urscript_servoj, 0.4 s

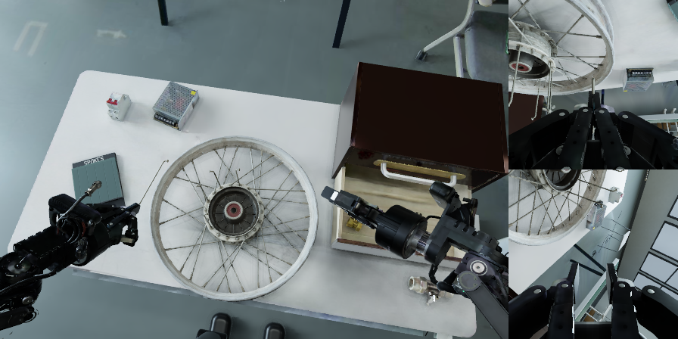R joints 75 -61 -9 108 -28 9 2, 382 -114 300, 46 74 -50, -4 58 82, 30. L joints -50 82 8 -132 93 3 25, 308 284 206, 65 -22 -72, 32 95 -1, 2. Camera 155 -5 950, 36 7 -93, 18 -98 0
servoj([1.3145, -1.0608, -0.1485, 1.8796, -0.4953, 0.1529, 0.0370]) # right
rq_move(169) # right
servoj([-0.8777, 1.4272, 0.1375, -2.2954, 1.6217, 0.0538, 0.4373]) # left
rq_move(249) # left

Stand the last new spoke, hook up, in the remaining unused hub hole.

rq_move(167) # right
servoj([-0.9752, 1.3378, 0.0723, -2.2767, 1.6438, -0.0519, 0.3530]) # left
rq_move(255) # left
